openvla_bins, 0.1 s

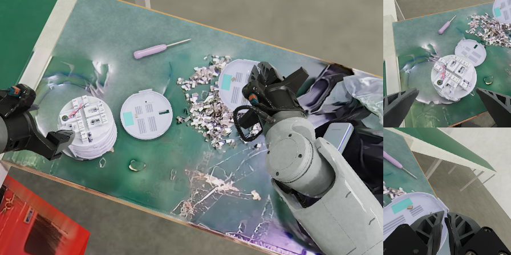R 128 -105 1072, -19 -67 72, 70 -60 -38, 8. L -243 -12 999, 37 -13 92, 79 56 -24, 79. Camera 1062, 0 -39 -92

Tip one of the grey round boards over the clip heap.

126 125 126 140 143 111 0 128 128 128 128 128 128 255
